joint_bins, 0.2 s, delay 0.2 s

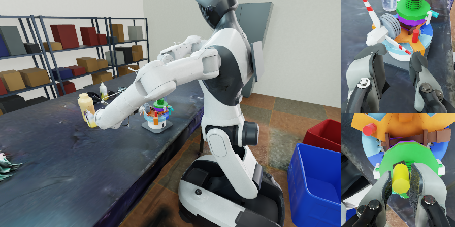R joints 17 -86 -14 -89 13 24 63, 370 111 235, 14 23 -96, 87 -50 1, 19. L joints 4 -10 27 -77 71 -49 71, 355 339 254, 22 -95 -20, -97 -23 0, 25. Camera -279 985 684, 46 -75 -47, -85 -53 0

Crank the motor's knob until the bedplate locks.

125 130 132 124 123 131 131 35 128 128 128 128 128 128 128 53
